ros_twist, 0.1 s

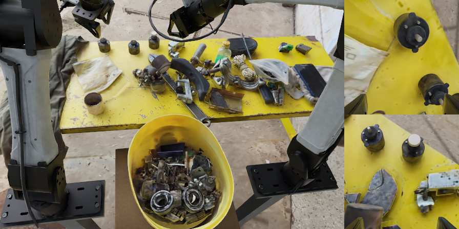R 409 -38 150, 51 41 -76, 61 -79 -2, 51. L 467 181 116, 20 -8 -98, 83 -51 21, 54. Camera -174 80 567, 56 -13 -82, -13 -99 6

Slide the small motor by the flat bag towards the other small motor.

right_twist: {linear: {x: 0.000, y: 0.000, z: 0.000}, angular: {x: 0.00, y: 0.00, z: 0.00}}
right_gripper: {position: 0.052}
left_twist: {linear: {x: 0.020, y: -0.064, z: -0.011}, angular: {x: 0.64, y: -0.13, z: -0.22}}
left_gripper: {position: 0.054}
